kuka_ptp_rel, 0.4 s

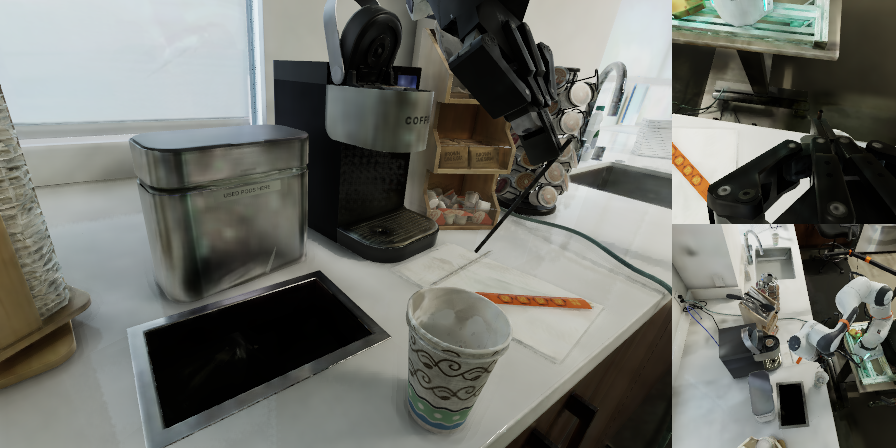R joints 141 -23 -108 -95 -6 71 30, 406 200 270, -57 -8 -82, -12 99 -2, 2. Camera 277 486 319, 74 -53 -41, -57 -82 5

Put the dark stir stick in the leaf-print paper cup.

PTP_REL {A1 4.91, A2 -4.34, A3 -0.57, A4 3.44, A5 0.36, A6 -2.59, A7 2.83}
GRIP(0.0)
